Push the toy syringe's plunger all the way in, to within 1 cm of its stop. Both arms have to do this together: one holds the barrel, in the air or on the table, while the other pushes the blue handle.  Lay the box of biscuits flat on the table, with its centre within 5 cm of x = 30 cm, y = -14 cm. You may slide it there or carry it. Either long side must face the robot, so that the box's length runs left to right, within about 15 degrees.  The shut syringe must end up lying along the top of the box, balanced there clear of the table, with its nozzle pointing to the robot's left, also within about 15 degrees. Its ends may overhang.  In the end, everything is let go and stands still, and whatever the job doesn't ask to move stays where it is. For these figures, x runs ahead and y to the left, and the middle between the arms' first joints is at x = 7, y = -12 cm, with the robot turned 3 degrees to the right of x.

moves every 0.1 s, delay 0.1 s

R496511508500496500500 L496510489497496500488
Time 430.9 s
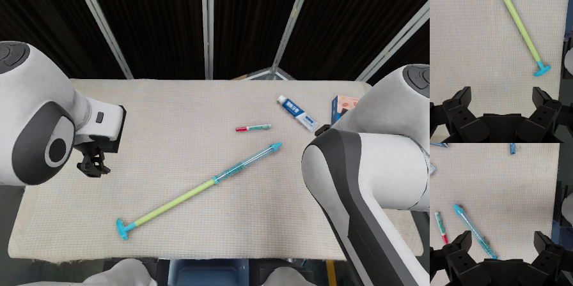C568 R561638293500600497496497400085e554552177 L433637302500600499495499400085e429552184

R492521515500492500500 L491520479493492500488
R488532522500489500500 L487530469490489501490
R490530518499491500500 L489526472491491500500
R490534519499490500492 L489527470491490500488
R490536521499488500492 L488528467490489500488
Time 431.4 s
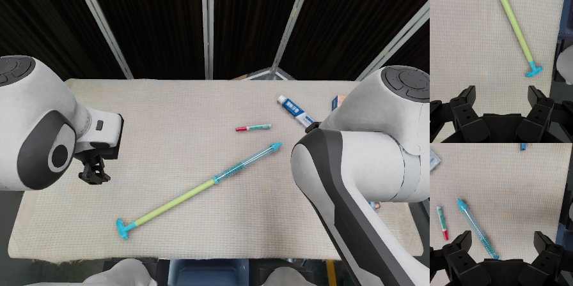C568 R558644298500600498504498400083e556549183 L430644295500600492504492400072e431552184

R489539524500486500495 L487532462489487500488
R491531518499489500500 L490525470491490500500
R491533519499489500500 L489526469491490499488
R490534521499489500500 L489527467490489499488
R488537525500487500500 L487531462488487499491
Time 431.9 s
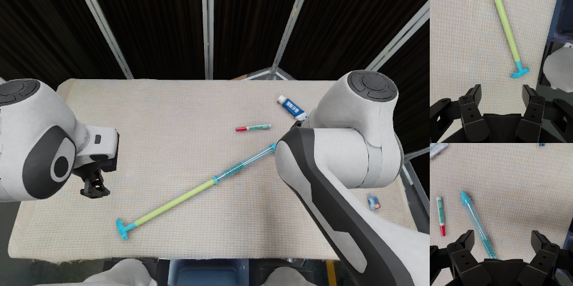C568 R554654305500600499516499401078e557546195 L426653285502598481516481403049e432552184

R491530520499490500500 L490524470491490499500
R490532521499489500492 L489526469490489499488
R490533524499488500492 L488527468490489498488
R488536528500486500495 L486532464488487498490
R491529522499490500500 L489525471490490499500
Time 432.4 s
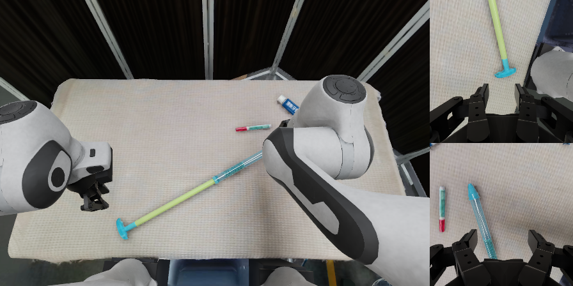C568 R550664312500600500529500404070e556544208 L422663275508596472528471409036e433551185

R490533522499489500500 L489528471490490499488
R490535523499488500500 L488530471490490499488
R488539526500487500500 L486535468489488498488
R491532521499490500500 L488529475491491498500
R491535520499491500494 L488533476492492499493
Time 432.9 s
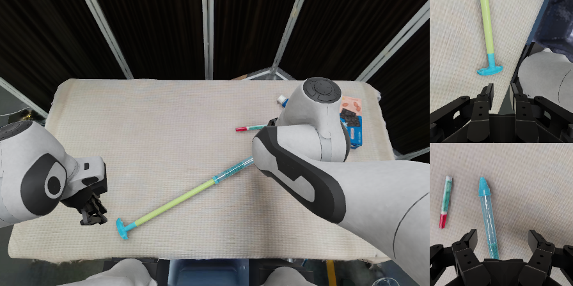C568 R547675318500600501540500408070e555544221 L419672264516591463538459417024e434549191

R491538520499491500494 L488536477493493499493
R491540521500491500495 L488539475493493499495
R492535517499493500500 L490533478494494499500
R494534514499495500500 L492531482496497500500
R496530512499496500500 L493528488
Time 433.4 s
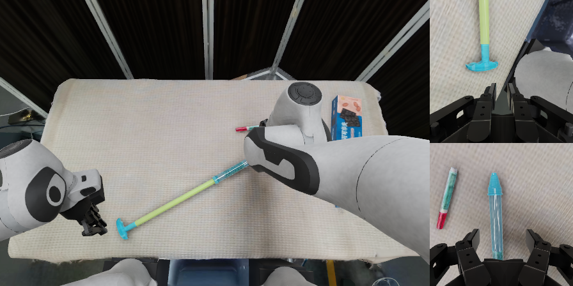C568 R544685323500600500547500412064e554547234 L416683258521588459544453423017e432546200

R497527510500497500500 L494527490
R498525508 L495524491
R498522507 L495521491
R498519506 L495518492
R498517506 L495517493
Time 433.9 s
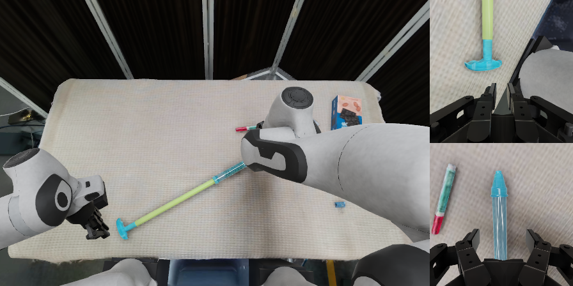C568 R544692325500600500547500412064e553549241 L415690256521588458545454424017e430545207

R498516505 L496516493
R498516505 L496515493
R498515505 L496515492
R498513504 L496512493
R498510504 L497509494
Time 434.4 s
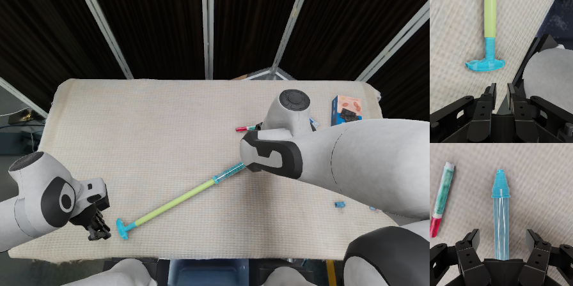C568 R543695325500600500547500412064e552550244 L415693255521588458545453424017e428544212

R498508504 L497506494
R498507503 L497505495
R499507503 L497504496
R499507503 L497504496
R499507503 L497504496
R499507503 L497504496
R499507503 L497504496
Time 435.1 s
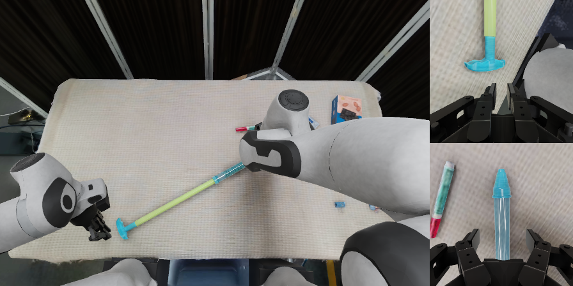C568 R543695326500600500548500412064e552551245 L414694255521588458545453424017e428544213

R499507503 L498504496
R499507502 L499503496
R500505502 L499502497
R500503501
hold
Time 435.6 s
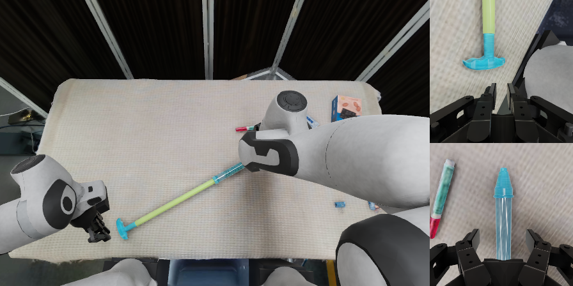C568 R543697326500600500549500413064e552551247 L414695254521588457544453424017e427544215

hold
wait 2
R499514498 L500513498500499498500
R497528496 L499525496499499497500
R497533494 L499529495499499497500
R498533494 L502529496498499497500
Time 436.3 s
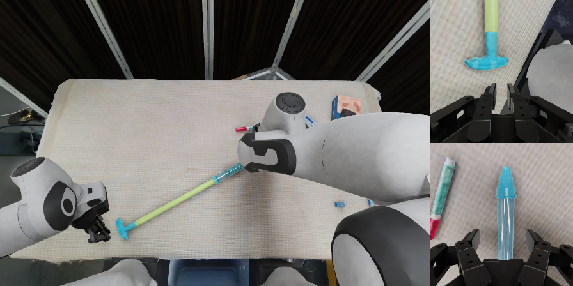C568 R542702326500600501549501413064e551553250 L413699253521589459544454423017e426544219

R499529495 L505527499498499498500
R500517497499500500460 L505518502
R500508499500500500460 L504511504
R499502501500500500460 L504505506
R500499502501500500460 L504501508
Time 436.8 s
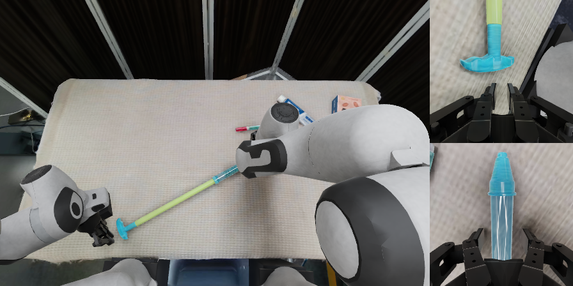C568 R542709325500600499549500413043e551556256 L413706251522588457543452424017e422545230

R500499501500500500460 L504500508
R501499501500500500466 L505500508
R501499500500500500475 L505500507
R501499500500500500475 L505500507
R501499500500501500475 L505500507
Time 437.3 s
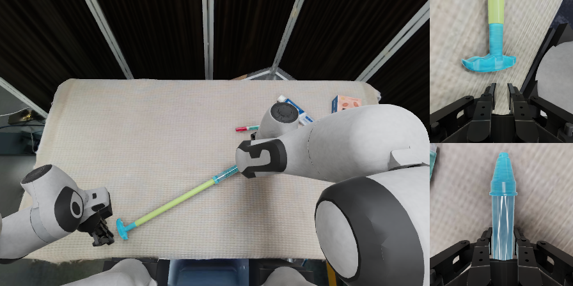C568 R542709325500600500550500413025e551556256 L413706251522588457543452424017e422545231

L505500507
L505500507
L504500506
L503500503
R501496500 L509500505
R501493500 L516499508
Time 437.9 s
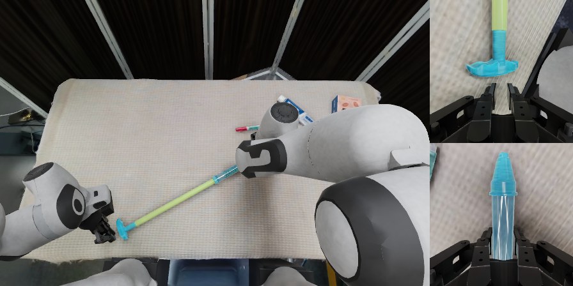C568 R542709325500600500550500413025e551556256 L414706253523588458544452424017e423545233

R501493500 L527499515
R501493500 L536499519
R501494499 L531499516
R500494498 L534499517
R500494497 L536499517
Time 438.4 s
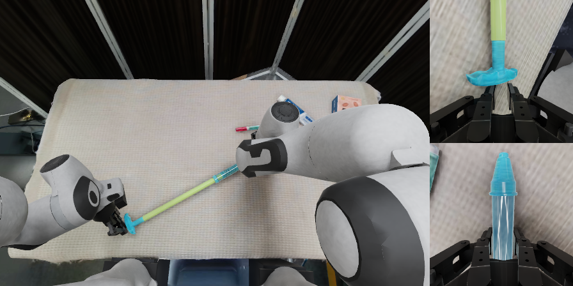C568 R542709326500600500549500413025e551556256 L425706260523588458542452423017e426546235

R500494497 L533499516
R500494497 L536499517
R499494497 L538499519497499501500
R499494497 L533498516497498501500
R499494497 L536498518497498500500
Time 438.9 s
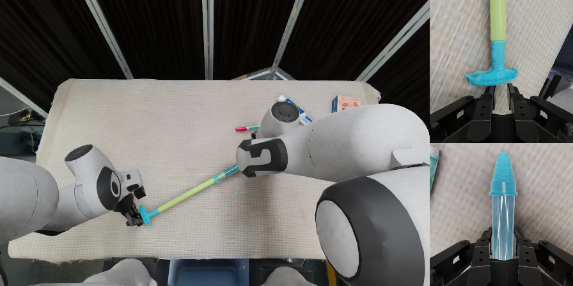C568 R542709326500600500549500413025e551556256 L438706267523588459542453423017e430546239

R499494497 L538498519497498500500
R499494497 L534498517497498500500
R499495497 L537498518
R499496496 L539498519497498500500
R500497495 L535497517497498500500
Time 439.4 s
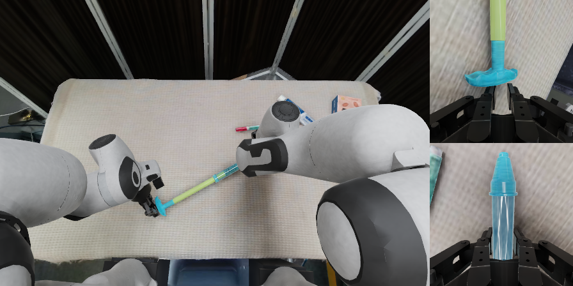C568 R542708326500600501549501413025e551556256 L451706274523588459542453423017e434548244

R500499495 L537497518
R500499495 L536497518
R500499495 L534498517
R500499495 L524498512
R500499495 L521498510
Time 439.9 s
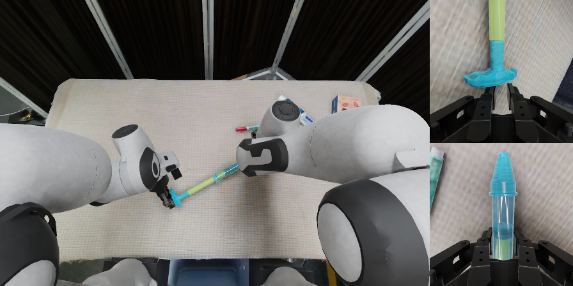C568 R542707326500600501549501413025e551556255 L463706281523588458542452423017e438549248

R500499495 L517497508
R500499495 L517497509
R499499496 L516496508
R499500497 L514496508
R499500497 L511496507
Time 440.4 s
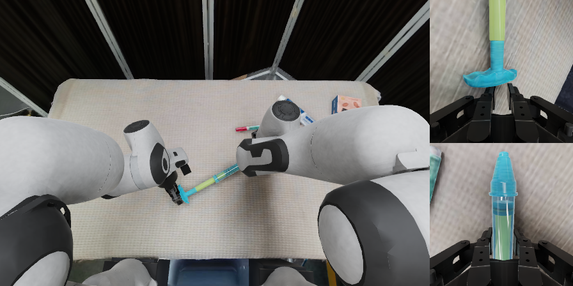C568 R542707326500600500549500413025e551556255 L469706284523588458542452423017e440551250

R499500498 L510496507
R499500498 L510496506
R499500498 L510496506
R499500498 L508496505
R499500498 L505496504
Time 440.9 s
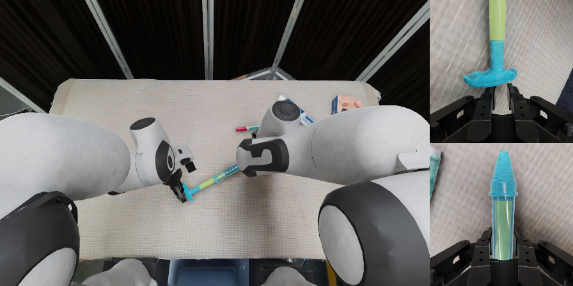C568 R542707325500600500549500413025e551556255 L472706285523587457542452423017e441551252

R499500498 L503496503
R498500499 L502496503
R498501499 L502496503
R498501499 L502496503
R498501499 L502496503
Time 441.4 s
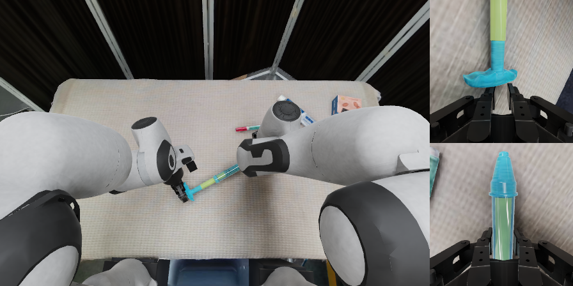C568 R542707325500600500549500413025e551555255 L472706285523587457543451424017e441552252

R498501499 L501496503
R497501500 L501496503
R497501500 L501496503
R496501499 L500497502
R496502499 L500497502
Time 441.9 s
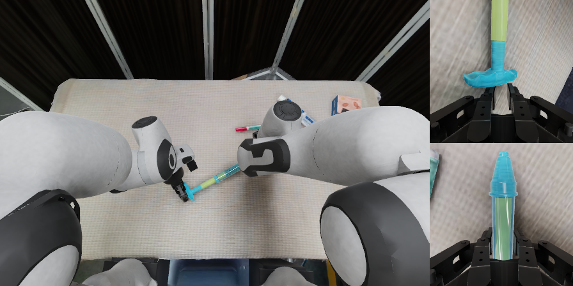C568 R543707325500600500549500413025e551555255 L473706286524587457543451425017e441552252

R496504499 L496496500
R496506499 L492494497
R496506499500499500518 L492494498
R496506500500499500518 L492494498
R497506500500499500518 L492494498
R499505501500500500511 L492494498
R502505502 L492495497
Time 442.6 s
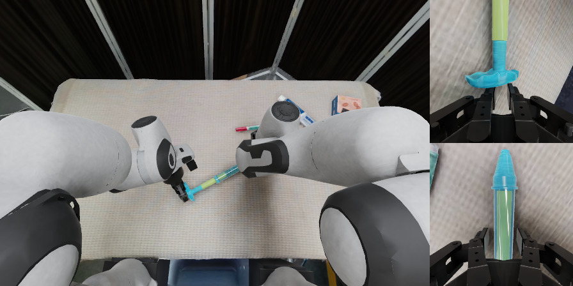C568 R541707324500600499549500413043e551555255 L473706286524587456543450425017e441551252

R503505503 L492495497
R503505503 L492495497
R503505503 L492495497
R503505503 L492495497
R503505503 L492495497
R503505503 L492495497
R503505503 L493496497
R503490503 L495491497502502501500
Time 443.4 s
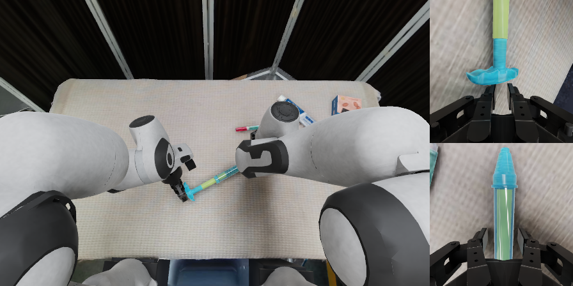C568 R541707324500600499549500413043e551555254 L471705286525587457544450426017e440551250

R504474504 L496486497504502502500
R503459504 L496480498505502503500
R502460503 L497483497504502503500
R510456507501497499505 L501481498504501504500
R518457511501494499505 L504481499505501504500
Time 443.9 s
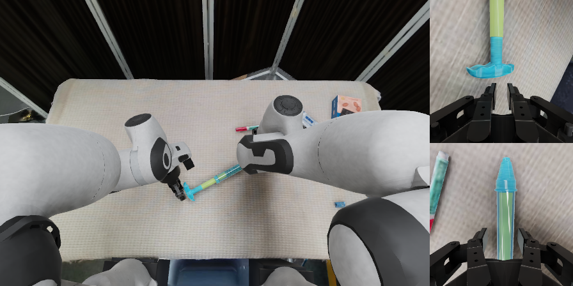C568 R542699326500600500548500413044e552552249 L470700286524588460544453423017e439548244

R526458514500492499500 L508481500505501505500
R534468520500490499500 L512485502505501505500
R540478524500489499500 L516488503505501505500
R542487527500488499500 L518492505505501505500
R531494520499490499500 L514496504504501504500
